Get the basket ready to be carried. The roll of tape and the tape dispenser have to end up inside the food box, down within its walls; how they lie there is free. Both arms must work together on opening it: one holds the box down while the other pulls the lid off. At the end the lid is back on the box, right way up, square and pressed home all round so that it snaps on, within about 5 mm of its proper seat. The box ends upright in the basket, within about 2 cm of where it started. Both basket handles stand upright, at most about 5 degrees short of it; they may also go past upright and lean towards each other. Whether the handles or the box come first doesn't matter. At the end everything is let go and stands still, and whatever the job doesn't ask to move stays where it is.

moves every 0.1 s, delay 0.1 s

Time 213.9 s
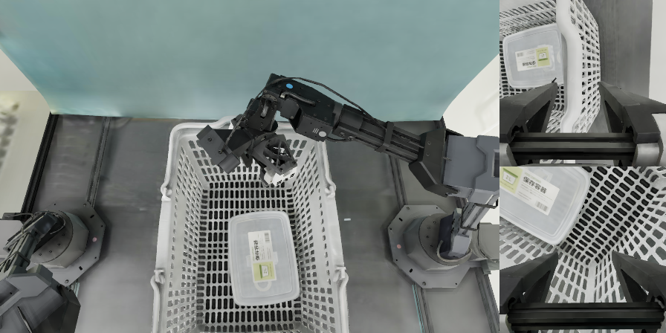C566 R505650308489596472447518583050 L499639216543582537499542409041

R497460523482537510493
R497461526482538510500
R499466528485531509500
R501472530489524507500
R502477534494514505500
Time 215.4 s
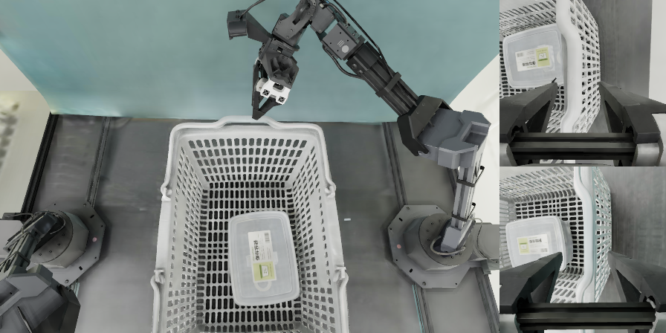C566 R504636338459582460500544590043 L499639216543582537498541409041

R501506509
R502501509
R502498508502501502500
R503497508502501502500
R503496508502501502500
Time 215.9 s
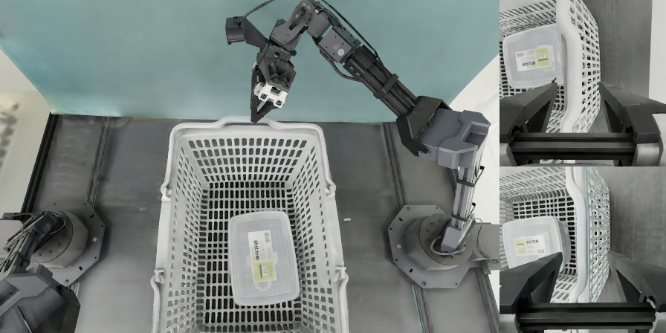C566 R503639338459582460500544590043 L499639216543582537498541409041

R503495507501501502500
R502494507501501503500
R503494507501501503500
R503494507501501503500
R503494508502501503500
R503493508502501503500
R503492508502501502500
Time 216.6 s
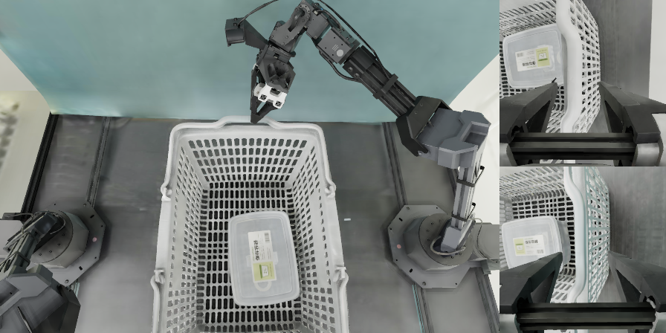C566 R503640338459582459500544590043 L499639216543582537498541409041

R503493508502501502500
R502493508502502503500
R502492508502502503500
R502493508502501503500
R503492507502501503500
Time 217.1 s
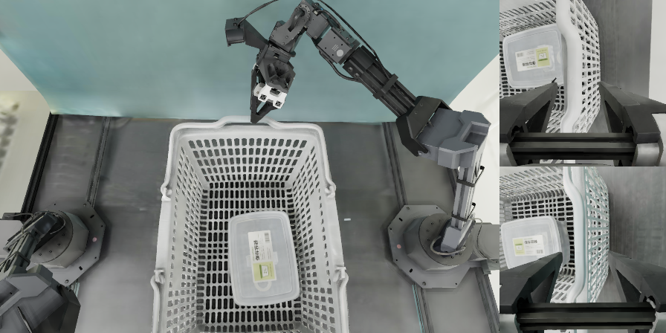C566 R503640338459582460500544590043 L499639216543582537498541409041

R503493507501501502500
R503493507501501502500
R503493507502501503500
R502492508502502503500
R502493508502502503500
R503492507502501503500
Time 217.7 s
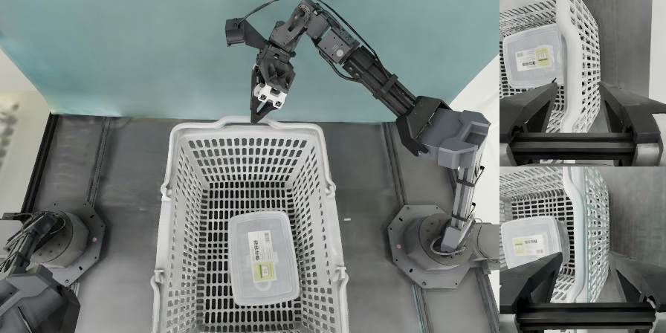C566 R503640338459582460500544590043 L499639216543582537498541409041

R503492507501501503500
R499496502502501503500 L503507503
R496498499502502503500 L507512506
R496496498502501504500 L506510506
R496493495503501504500 L505503510
R496493494503500504500 L504499511
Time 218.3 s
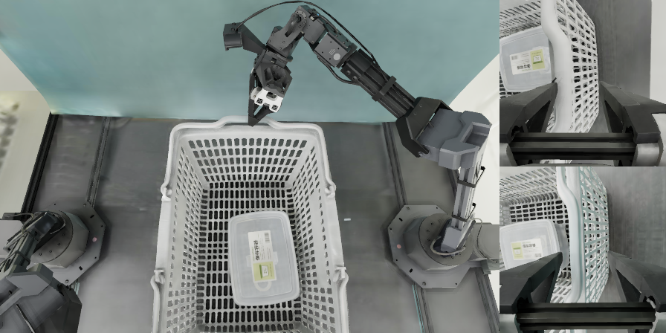C566 R501643338458582460502545590043 L501645216542583538496543410041

R496493495503500504500 L504498509
R497492497503500504500 L504499510
R498493499502500504500 L505502511
R499493500502500504500 L506504511
R499493501502500504500 L507506512
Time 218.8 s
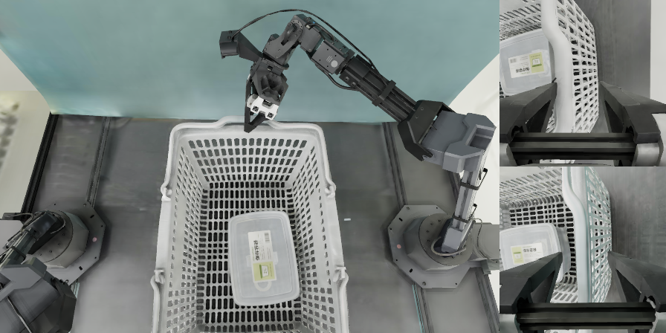C566 R500645335458582461502544590043 L502646217544582536496542409041

R499491500502500504500 L506504512
R499491500502500504500 L502501507
R500490501502500504500 L500498503
R501488501502499503500 L499497503
R501488502502500503500 L499497503
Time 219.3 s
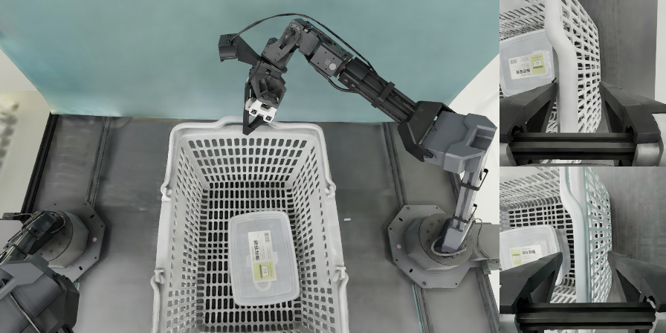C566 R499646335457582461502544590043 L504648219543582537497542409041

R501487502503500504500 L499497503
R500488503503500504500 L499496502
R500487502503500504500 L499495503
R500488502502500504500 L499495503
R501488502502500504500 L499495503
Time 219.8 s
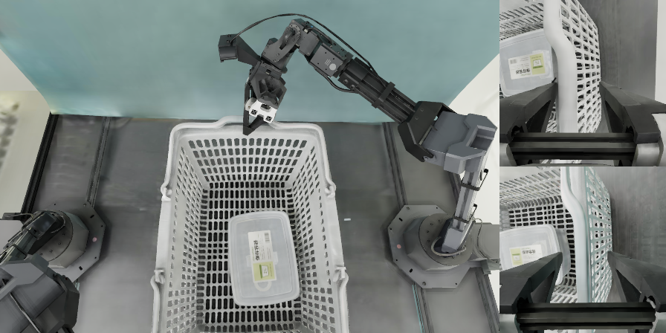C566 R499646335457582461502544590043 L504649219543583537497542409041

R501488502502500504500 L499495503
R501488503502500503500 L499495503
R501488503502500503500 L499495503
R501488503502500503500 L499495503
R500488503503500504500 L499495503
R500487503503500504500 L500496502
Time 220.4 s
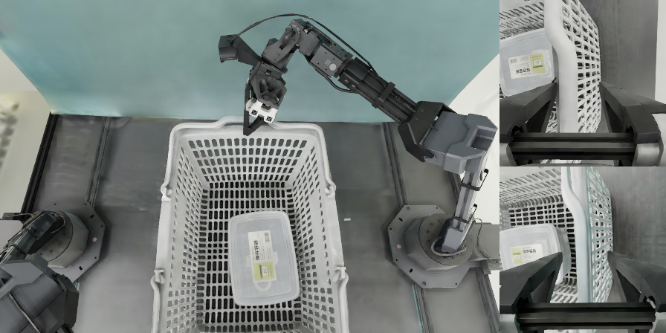C566 R499646335458582461502544590043 L504648220542583537498542409041

R500488503503500504500 L500497502
R500488503502500504500 L500497502
R500488503502500504500 L501497502
R501488503502500504500 L501497502
R501488503502500504500 L500496501
R501488503503500503500 L500496501
R501488503503500503500 L500496501
R501488503502500504500 L500497501
R501488503502500504500 L500497501
R500488503502500504500 L500498501
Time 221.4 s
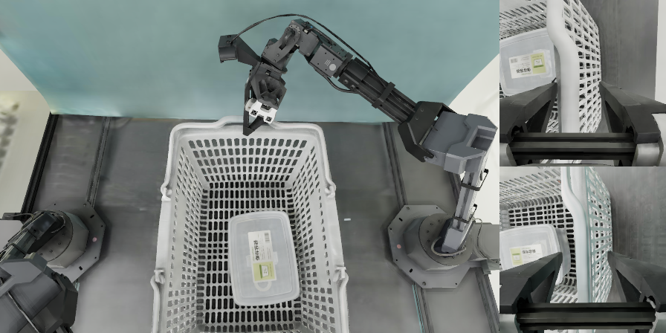C566 R499646335458582461502544590043 L504648220543583537498542409041

R501488503502500504500
R501488503502500504500
R501488503502500503500
R501488503503500503500
R501488503503500503500
R501488504502500504500
R500487503502500504500
R500487503502500504500
R501486504502500504500 L500500501500500500495
R501485504502500504500 L500500502500500500495
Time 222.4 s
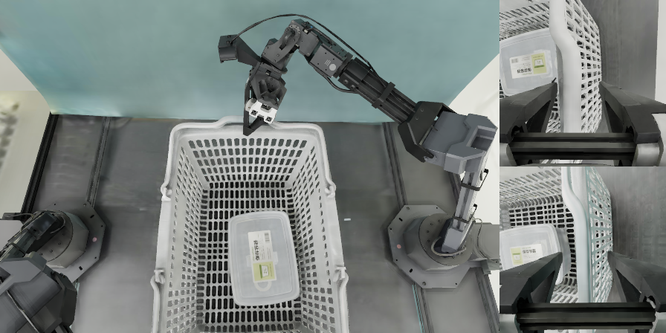C566 R499646334458582461502544590043 L504647220543582537498542409041

R501483504503500504495 L500500503500500500492
R501481505503500504495 L500500503500500500492
R500482505503500504492 L500500501500500500492
R500485505502501504492 L500500500500500500492
R500488506502501504492 L500500499500500500492
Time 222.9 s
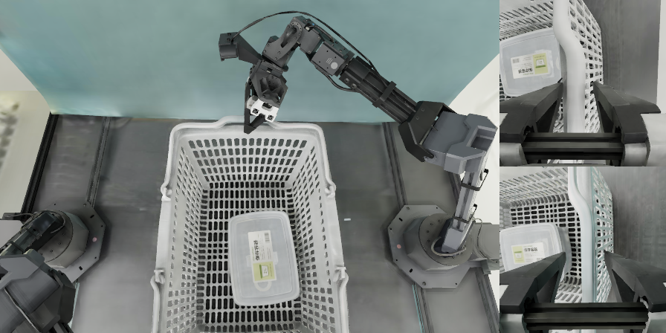C566 R499644334458582460501544590034 L504647221543582537498542409028

R500489506502501503492 L500500499500500500492
R500489506502501503492 L500500499500500500492
R500489505502501504492 L500500499500500500492
R500490506502501504492 L500500499500500500492
R500490506502501503492 L500500499500500500494
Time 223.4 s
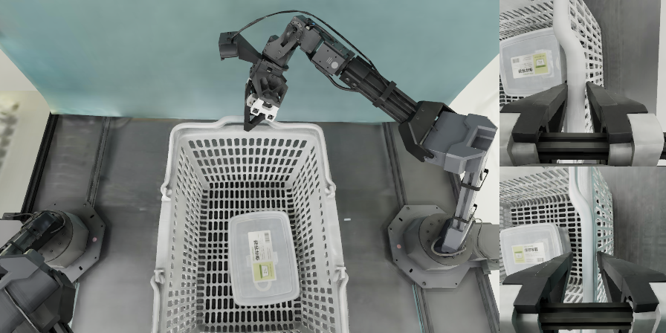C566 R499644334458582461501544590019 L504647221543582537498542409014

R500490504502501503493 L500500499500500500495
R500490505502501503494 L500500499500500500495
R501490505502501503495 L500500499500500500495
R500490503501500503495 L500500499500500500495
R500489502501500503495 L500500499500500500506
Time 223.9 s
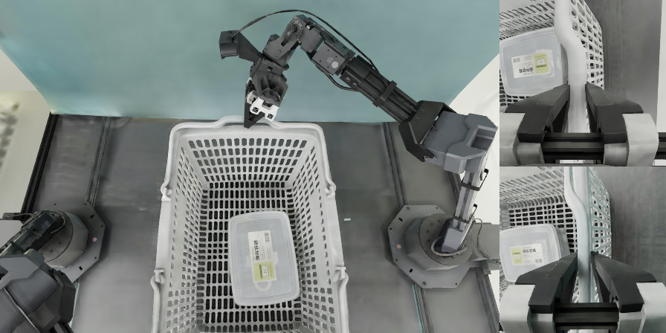C566 R499644335457582462501543590007 L504647221543582537498542409010

R500490503501500503495
R500490503501500503495
R500490503501500503506
R500490503501500503500
R500490503501500503500
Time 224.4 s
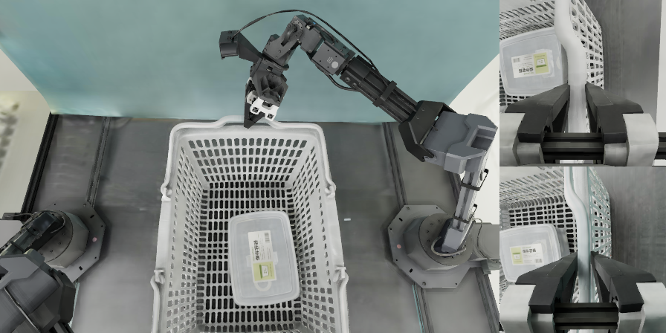C566 R499644335457582462501543590007 L504647221543582537499542409010

R500491503501501503500
R500493502
R500494502
R499494501
R500494502
R500494502
R500494502
R500494502
R499494501
R500495502
R500495502
R500495501
R500496502
R500496502
R500496502
R500496502
R500496501
R500496502
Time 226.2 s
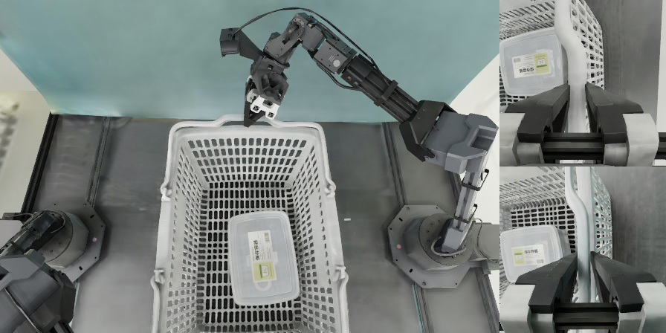C566 R499642335456581461500543590007 L504647221543582537499542409010

R501497502
R500498502
R500498502
R501498502
R501498502
R501498502
R501498502
R501498502
R500499502
R500499502
R500499502
R500491500501501502500 L500489501499501499500
R499482497502501504500 L501479502499502497500
R498474494502502505514 L502468504498503495514
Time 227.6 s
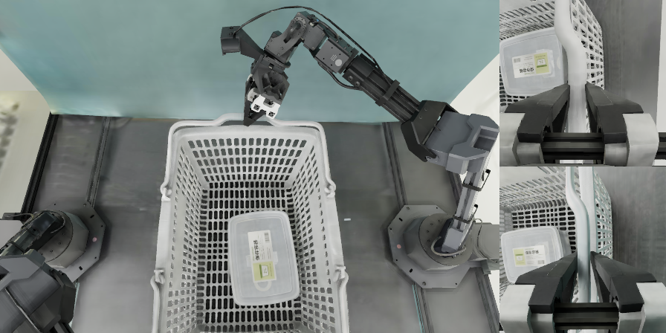C566 R499640335455581462500542591007 L504646221543582537498542409011

R498471491503503505500 L502461508497503493500
R497471484502503505505 L503456515496502492500
R496471478502502505500 L503452521496502491496
R495472470502501505500 L504452527495501491495
R494475466502500504500 L504455531496501491500
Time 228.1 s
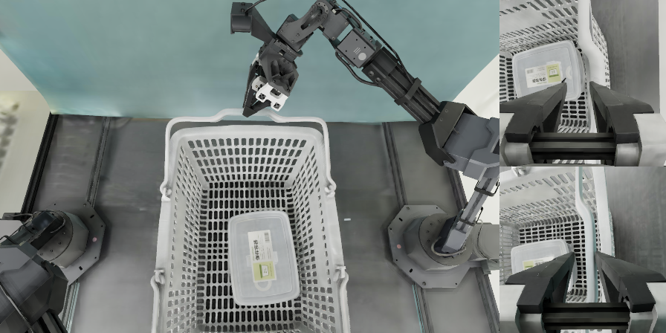C566 R499626332444577469502538592018 L505633225551580532497539408021

R495479464501500503500 L502460532496502492500
R497485466501501502500 L501465533497502492500
R498489467501501502500 L500469535497502493500
R498492465501501502500 L500473537497502493500
R497496463501501502500 L499477539497502493500
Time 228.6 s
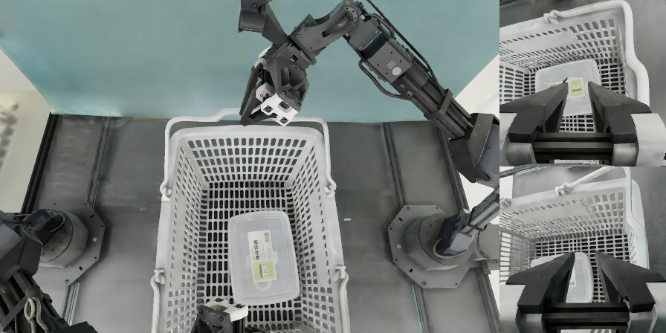C566 R498612318436572474500534594017 L506618238561575527498535406019

R497499462501501502500 L499480541497502493500
R497506474 L499488527498501496500
R497510476500500499500 L500492525498501496500
R497513478500501499500 L499496523498502497500
R496512479 L499495521498502496500
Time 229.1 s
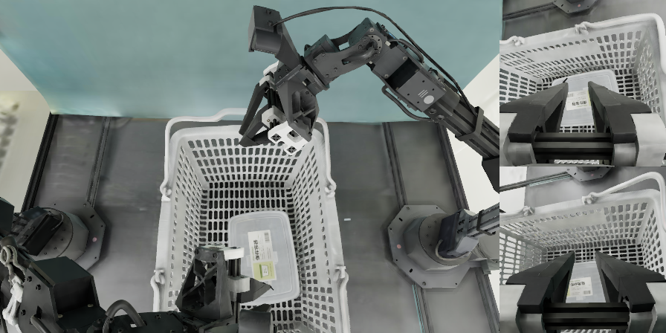C566 R498607306430568477499531595017 L507612251567571522498532405019

R496513478500500498500 L499496522499500497500
R496515481500500498500 L499499518499500498500
R496516485 L499500515499501498500
R496516488500500497500 L499500512
R496517490499500497500 L499499511
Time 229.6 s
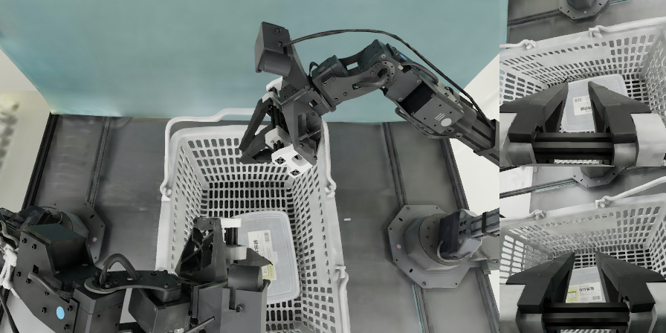C566 R498605298427565479499530595017 L507611258570568520498530405019

R496517489499500497500 L499500509499500499500
R496517489499500496500 L500501510
R496517491500500496500 L500501508
R496517491500500496500 L500501508500500499500
R496518492500500496500 L499501507
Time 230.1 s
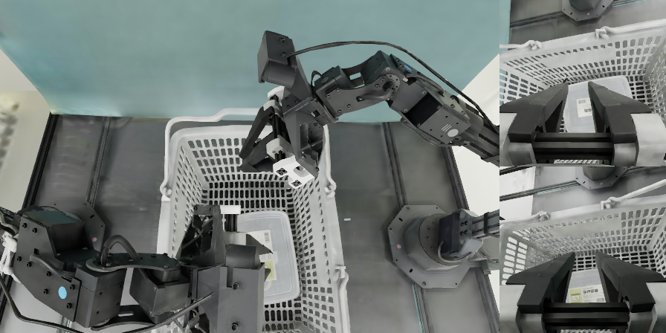C566 R498605295426564480499530595017 L507610262571567520499529404019

R496517493500500496500 L499501506
R496518495499500496500 L499500504
R495518497499499495500 L499501503
R495518497499499495500 L500502502
R495518497499499495500 L500501502
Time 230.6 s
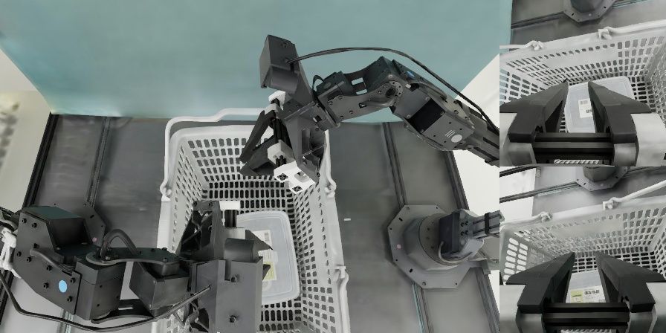C566 R498605294425563480500530596017 L507610263572567520499529404019

R495518498499499495500 L499501502
R495518498499499495500 L499501502
R495518498499500495500 L499501502
R495518498500500495500 L499501502
R495518498500499495500 L499501502
R495518498499499495500 L500501502
R495517497499499495500
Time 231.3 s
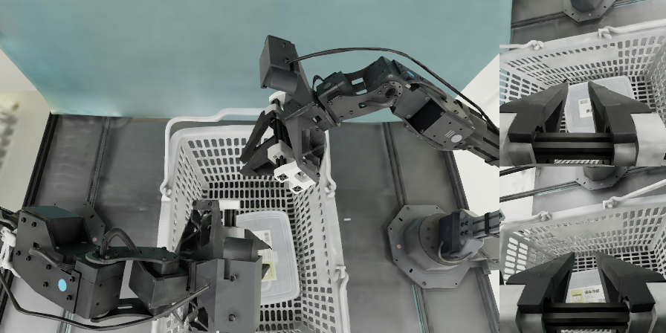C566 R498605294426564480500530595017 L506610263572567520499529404019

R495517498499499496500
R494517498500499496500
R495518499500500495500
R495518499500499495500
R495518498500499495500
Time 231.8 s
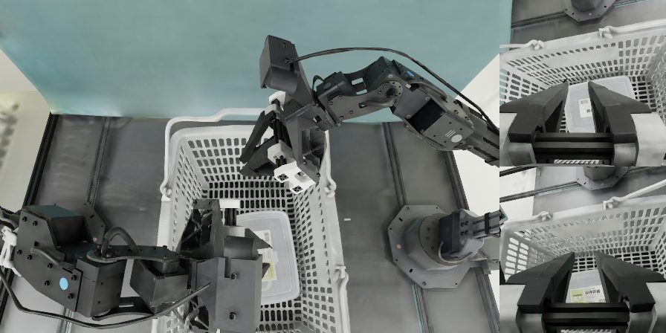C566 R498605294425564480500530595017 L507611263572567520499529404019

R495518498499499495500
R497519512498498492505 L498505486501499503504
R498520527497497489505 L496510472503498507500
R498518531497498490500 L497509469503498507500
R498518535497498489507 L498512462503498508506
R498518536496497488507 L497513462504497508506
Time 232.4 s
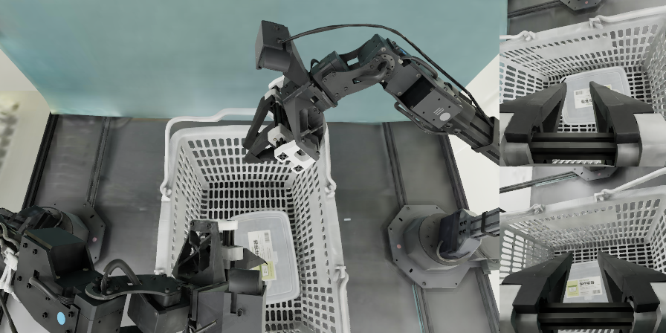C566 R500606301430568476499532595023 L505613257566571523499532405023

R498519531497497489500 L499512468503497507500
R499518534496497489506 L497511465503497508506
R499518536496496488506 L497512463504496509506
R499518532496497489500 L497511469504497507500
R500519533496497489507 L495512466503497507506
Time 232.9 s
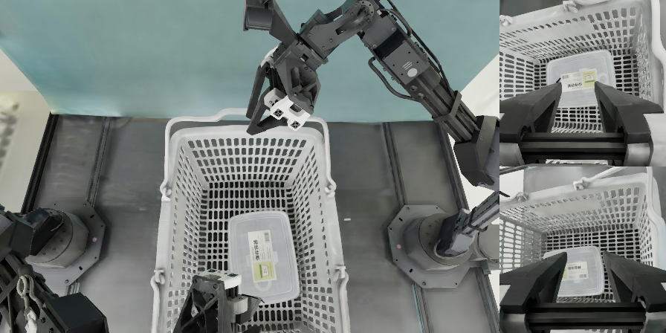C566 R501607315440574471499536593033 L504618243555578530499537407032

R501519534495496488506 L495513464504496509505
R500520527496498490500 L496512471503497507500
R502524527497499492500 L494516471502498505500
R501525527498499495500 L494516470502498504500
R502531528498499495500 L494521469502499503500
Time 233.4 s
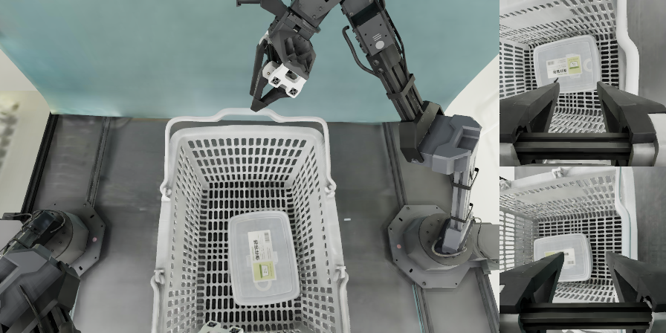C566 R502610327447578466499539592039 L502624231546582535499541409037

R502532528498500496500 L493523470
R501526518498501496500 L495515479
R502521512498501496500 L496514484
R502519508499500497500 L497514486
R502521509499499497500 L497515486
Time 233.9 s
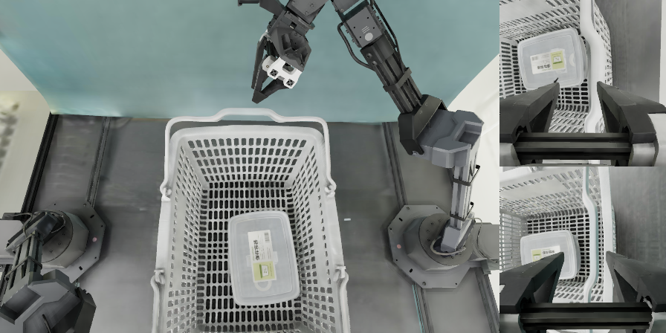C566 R503618336449579466499540592039 L501632222543582537497542409037

R502517507498500497500 L497510489
R501516504498500497500 L497511491
R500516500499500497500 L496504495
R499517499499500497500 L495501497
R500515498499499497500 L496499497
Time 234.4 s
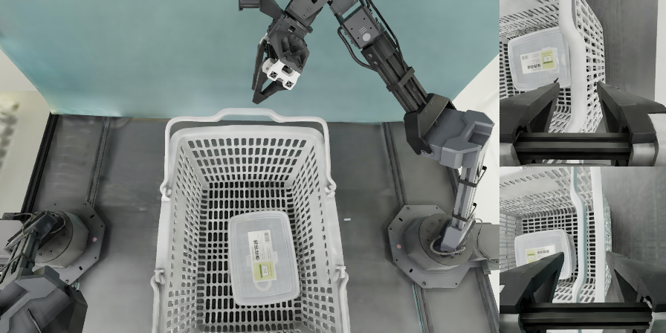C566 R503622338448579466500540592039 L501639219542582538498543410037

R499516497498499497500 L496498498
R499516496498499497500 L496499499
R499515496499499497500 L496497500
R499514497499499497500 L497496500
R499513496499499497500 L497495500
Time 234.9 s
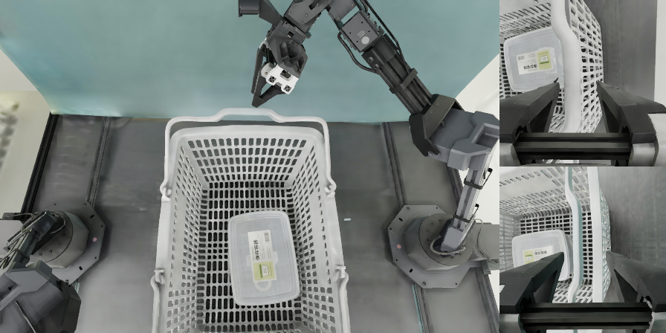C566 R503624338448579466500540592039 L501642218542582538497543410037

R499513497499499497500 L497495500
R500512496499499497500 L496493500
R500510496499498497500 L496492500
R500509496498498497500 L496491499
R499509496499498497500 L497491500
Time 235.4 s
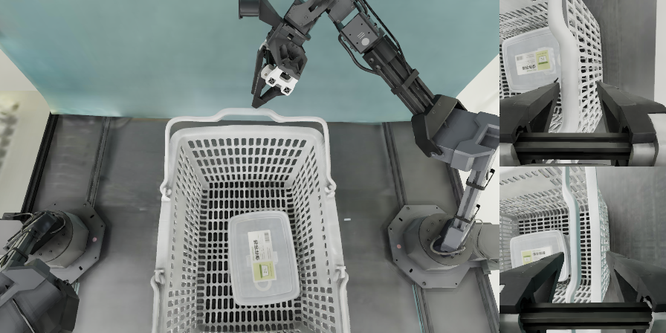C566 R503625338448579466501540592039 L501643218543582538497543410037

R499509497499499497500 L497491500
R499509497499499497500 L496491500
R499509497499499498500 L496491500
R499509497499499498500 L496491499
R499509496498499497500 L497491499
R499509496498498497500 L497491499
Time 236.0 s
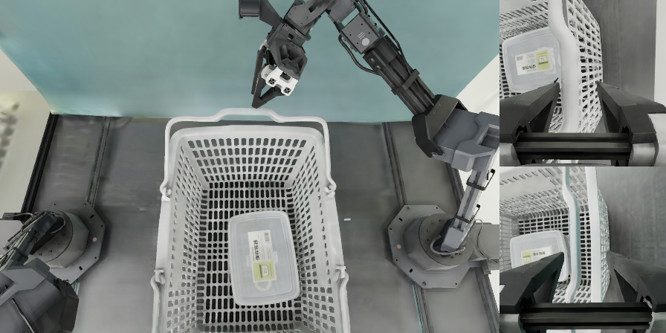C566 R503625338448579467501540592039 L501643218543582538497543410037

R500509496498498497500 L497492500
R499509497499499497500 L497492499
R499509497499499497500 L497491499
R498509497499499497500 L497491499
R495510491499499498500 L500497504
R492510484499500499500 L504502508498500498500
R490516482 L506504511498499498500
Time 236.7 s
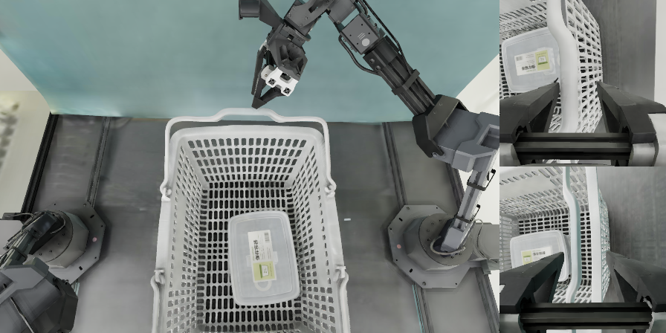C566 R503626338448578467501539592039 L502644218543582537496543410037

R489520483 L506504511498499498500
R493519489499498497500 L503499508
R494519491499498497500 L501496505
R495520491499498497500 L499496503
R494520491499498497500 L500496503
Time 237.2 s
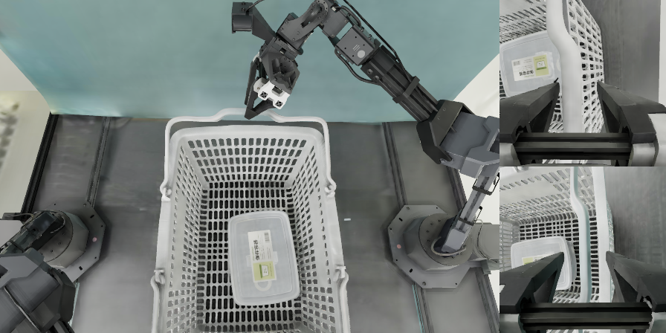C566 R500629334447578467501539592039 L504647221543582536496542409037

R495517491499498497500 L500494504
R496516492499498497500 L499493503
R497516492499498497500 L499494503
R497517492499498497500 L499494503
R496516492499498497500 L499493503
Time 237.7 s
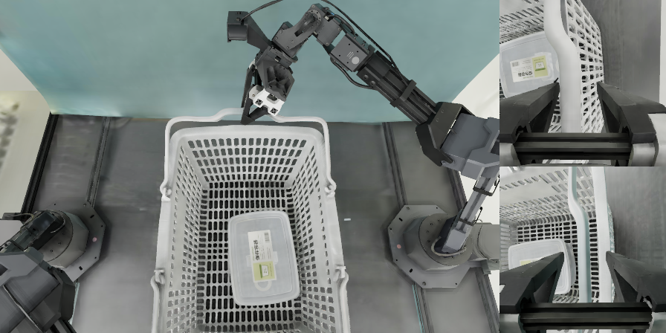C566 R498632333447578467501539592039 L505649222543582536496542409037

R496515492499498497500 L499492503
R498514492499498497500 L498492503
R499513493499498496500 L498492503
R500511494499498496500 L498492503
R500510494498498497500 L499491502
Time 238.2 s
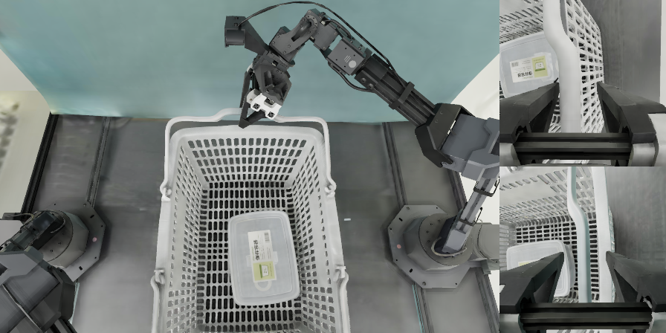C566 R497634332447578467501539592039 L505649222543582536496542409037

R499510494498499497500 L498491503
R499510494499499497500 L499491502
R499510495499499497500 L499491502
R499510494499498497500 L499491502
R500510494498498497500 L499491502
R500510494498498497500 L499491502
R500510494498498497500 L499491502
R500510494499499497500 L499491502
